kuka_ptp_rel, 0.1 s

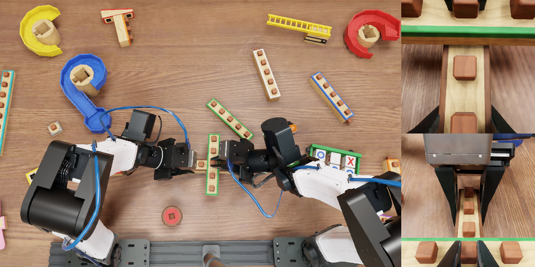R joints 25 90 23 18 -50 -42, 216 -11 80, 8 87 -48, 100 -7 2, 13. L joints -16 102 34 -9 48 72, 221 54 25, -6 -77 -64, -100 7 0, 31. Camera 26 42 910, 31 -2 -95, -1 -100 2

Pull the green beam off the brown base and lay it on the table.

R: PTP_REL {A1 -0.01, A2 -0.11, A3 -0.13, A4 0.16, A5 0.15, A6 -0.10}
R: GRIP(0.0)
L: GRIP(0.0)
